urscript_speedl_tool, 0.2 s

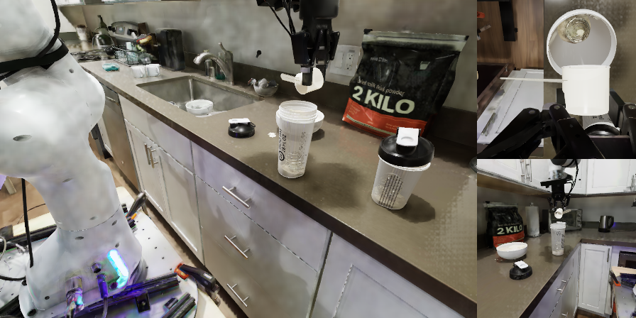R 162 132 562, 4 99 -11, 74 4 67, 45. Camera 387, 0 51 86, 100 1 0

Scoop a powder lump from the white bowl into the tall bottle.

speedl(in_tool([0.015, 0.000, 0.001, -0.01, -0.48, 0.00]), a=5)
rq_move(243)
